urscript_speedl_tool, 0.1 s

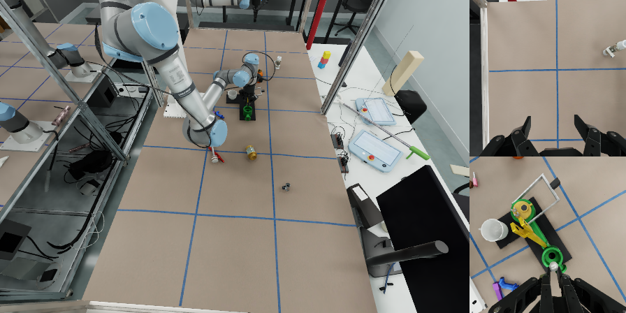R 97 897 1031, -1 100 0, 83 1 -56, 19. L 185 763 1954, 0 100 4, -7 4 -100, 87. Camera 1009, 1 83 56, 100 -1 0

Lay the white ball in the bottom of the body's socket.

speedl(in_tool([-0.001, 0.000, 0.011, 0.00, 0.00, 0.00]), a=5) # right
rq_move(255) # right
speedl(in_tool([0.000, 0.000, 0.000, 0.00, 0.00, 0.00]), a=5) # left
rq_move(1) # left
